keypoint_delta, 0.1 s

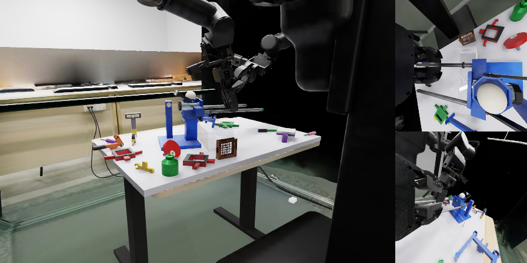R 152 90 1100, -64 31 -70, -7 89 46, 35. L 131 174 960, 27 96 -1, -22 8 97, 12. Camera 313, 0 26 96, 100 0 0

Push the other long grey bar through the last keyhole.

R500500500500496498499504502 L495500499504499489498500512
